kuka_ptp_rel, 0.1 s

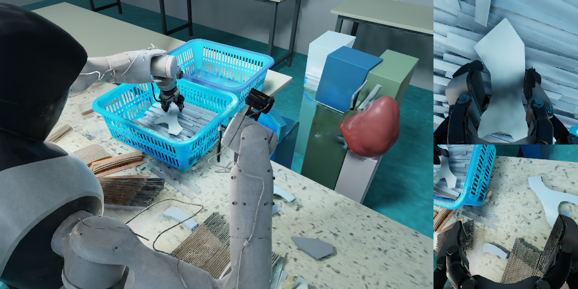R joints -19 -26 63 -110 3 28 77, 481 -249 319, 65 46 -61, 31 -89 -34, 104. L joints 153 85 -126 -36 -66 39 -55, 655 217 144, 32 15 -94, 43 -90 0, 46. Camera -126 -639 888, 60 49 -64, 63 -78 0

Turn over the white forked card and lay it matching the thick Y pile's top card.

R: PTP_REL {A1 0.69, A2 -2.55, A3 -0.10, A4 2.19, A5 1.66, A6 0.67, A7 0.29}
R: GRIP(65.2)
L: PTP_REL {A1 -1.08, A2 -0.04, A3 0.25, A4 -0.16, A5 0.30, A6 0.07, A7 -1.28}
L: GRIP(39.1)
